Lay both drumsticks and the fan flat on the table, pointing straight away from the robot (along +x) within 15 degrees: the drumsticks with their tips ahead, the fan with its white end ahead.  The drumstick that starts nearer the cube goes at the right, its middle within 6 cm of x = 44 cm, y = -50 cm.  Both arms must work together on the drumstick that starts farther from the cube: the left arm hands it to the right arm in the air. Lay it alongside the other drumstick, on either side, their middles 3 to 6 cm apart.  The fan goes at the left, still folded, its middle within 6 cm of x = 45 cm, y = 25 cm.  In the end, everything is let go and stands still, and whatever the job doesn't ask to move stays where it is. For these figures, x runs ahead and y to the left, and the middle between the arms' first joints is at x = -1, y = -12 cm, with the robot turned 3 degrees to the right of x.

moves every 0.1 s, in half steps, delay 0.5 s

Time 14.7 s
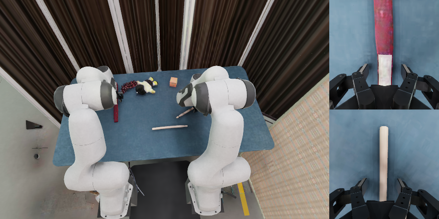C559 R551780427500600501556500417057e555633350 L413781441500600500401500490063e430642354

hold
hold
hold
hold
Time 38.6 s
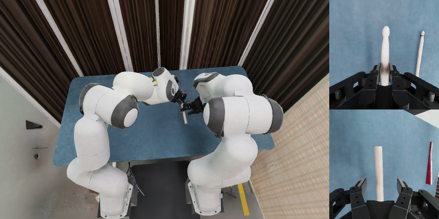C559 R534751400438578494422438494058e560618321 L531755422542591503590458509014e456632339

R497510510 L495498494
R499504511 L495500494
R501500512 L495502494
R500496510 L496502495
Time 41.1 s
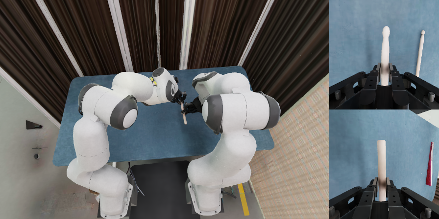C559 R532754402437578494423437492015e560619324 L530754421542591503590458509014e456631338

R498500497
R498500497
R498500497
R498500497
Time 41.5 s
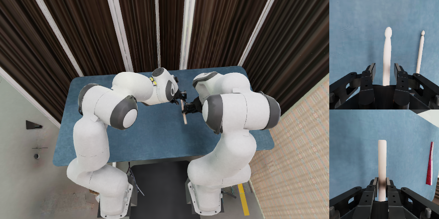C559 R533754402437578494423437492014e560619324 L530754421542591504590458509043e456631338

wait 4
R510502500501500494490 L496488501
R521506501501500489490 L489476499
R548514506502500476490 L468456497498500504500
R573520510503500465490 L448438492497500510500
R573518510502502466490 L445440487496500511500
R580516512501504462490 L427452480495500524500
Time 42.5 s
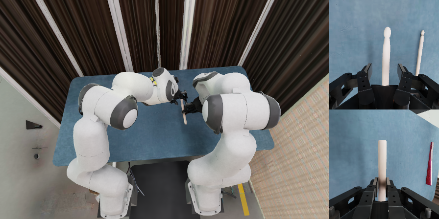C559 R533754402437577494423437492014e560619324 L530754421542591504590458509050e456631337

R590518512503504458490 L414472473494500532500
R579514510504504462490 L422488471494500532500
R581516511504504462490 L421500470494498535500
R587518511503504458490 L418506472494500538500
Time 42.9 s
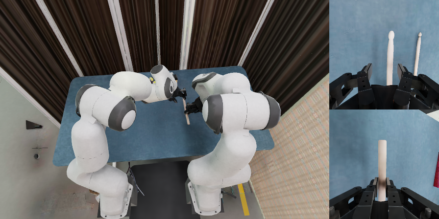C559 R539756403445583494417445490014e560619324 L528748423542591504590458508050e454629335

R577516512504504462490 L427508473496498534500
R577522514504504462490 L426506476496498534500
R582530515505504461490 L425504477496500534500
R575532516505506464490 L430504478494500532500
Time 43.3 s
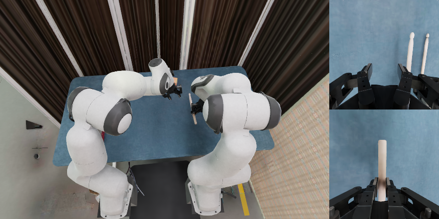C559 R550759405461592496409461489014e561619324 L518742423531595503595469509050e452625329

R565552516504506466490 L441502479495498526500
R558568516504504472490 L449502483497498522500
R544564514503504478490 L461502485499498518500
R530566512502504483490 L470502488498500514500
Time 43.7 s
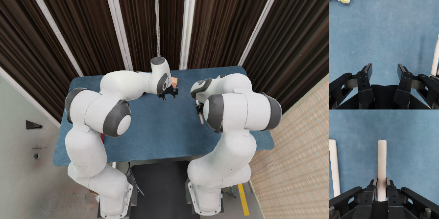C559 R563762406482598497402481488014e561619326 L508742421514599501599486509050e451624327

R520564513501504489490 L477500487499500511500
R512552516502504493490 L480500487499500508500
R509542518502504493490 L480500490499500508500
R506528521504504495490 L480500490499500508500
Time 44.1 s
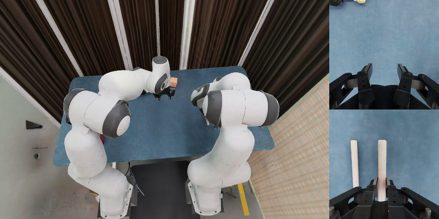C559 R571768407494600499401494488014e561621330 L502743420505600500599495509050e451624327

R503516523503504498490 L483500491500498507500
R501508524503504498490 L490500493
R501502524504504499490 L495500494
R501502524504506499516 L498502494
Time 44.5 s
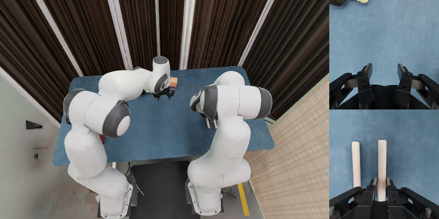C559 R574777406499600498401498488014e560625337 L501743419503600499600497509050e451624326

R503502523504506499516
R503502523504506499516
R502502519503506498507
R501504512
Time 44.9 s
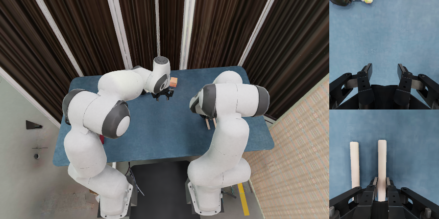C559 R574780406500600498401499488014e560626340 L499743419500600500600500510050e451623326

R502504506
hold
hold
hold
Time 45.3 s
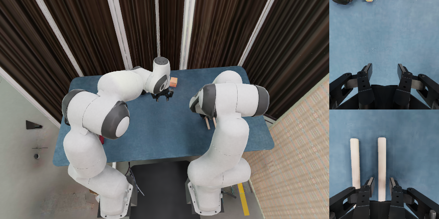C559 R574779408500600499401500489030e560626341 L499743418500600499599500510050e451623325

hold
hold
R499486498
R499474498
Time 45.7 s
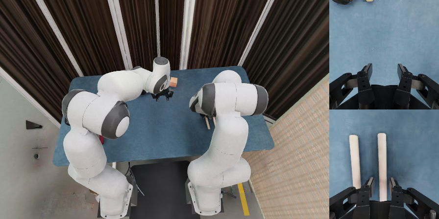C559 R574780409500600500400500491030e560627342 L499743418500600499599500510050e451623325

R499446498
R502424496
R501418492
R500414487
R499420483
R499432478
R497442477
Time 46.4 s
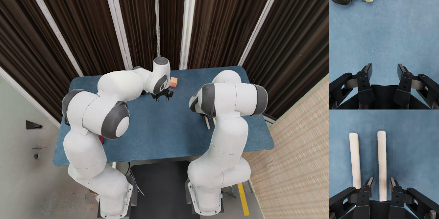C559 R574779410501600500400501491030e560626341 L499743418500600500599500510050e451623325

R498452474
R498460474
R498464474
R499464473
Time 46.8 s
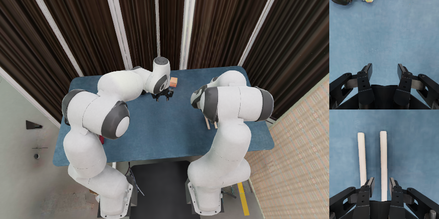C559 R575769412501600501400501491030e560623334 L499743418500600500599500510050e451623325

R499464473
R498462474
R498468474
R498474474
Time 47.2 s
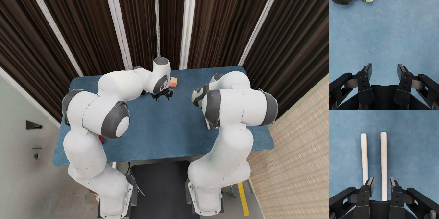C559 R575764412501600501400501491030e561621329 L499743418500600500599500510050e451623325

R498478474
R499482473
R499484473
R499484476
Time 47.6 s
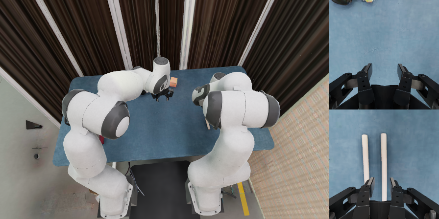C559 R575762412501600501400501491030e561620327 L499743418500600500599500510050e451623325

R498486481
R497492487
R498496494
hold
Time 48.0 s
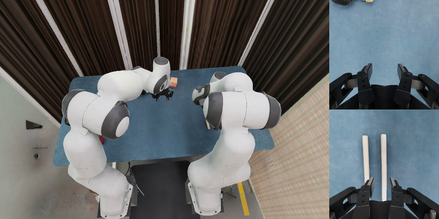C559 R575760411501600500400501491030e561619326 L499743418500600500599500510050e451623325

R501504504
R502506506
R502506506
R502506506
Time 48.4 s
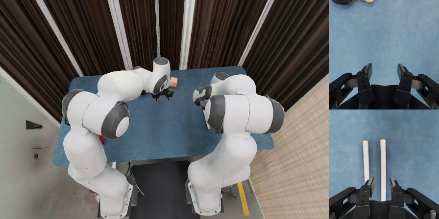C559 R574758408500600500400500490030e562618322 L499743418500600500599500510050e451623325

R502506506
R502506506
R502506506
R502506506
R502506506
R502506506
R502504506
R500502507
R500500507
R499500506
hold
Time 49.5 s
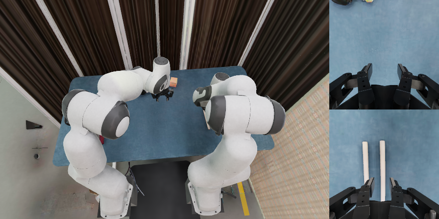C559 R574758408500600500400500490030e562618322 L499743418500600500599500510050e451623325

hold
hold
hold
hold
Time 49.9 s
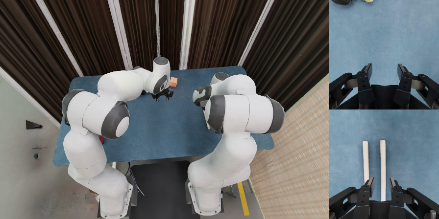C559 R574759408501600500400501490030e562618323 L499743418500600500599500510050e451623325

hold
hold
hold
hold
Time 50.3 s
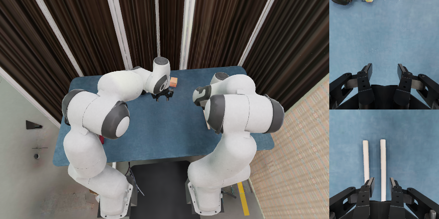C559 R574759409501600500400501490030e562618323 L499743418500600500599500510050e451623325

hold
hold
hold
hold
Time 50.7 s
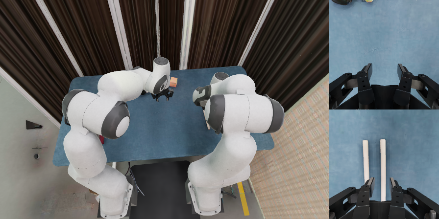C559 R574759409501600500400501490030e562618323 L499743418500600500599500510050e451623326

hold
hold
hold
hold
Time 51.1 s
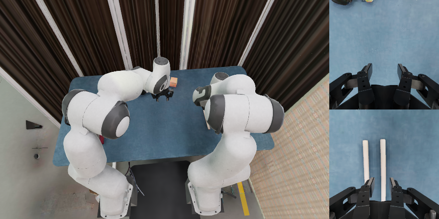C559 R574759409501600500400501490030e562618323 L499743418500600500599500510050e451623326

done
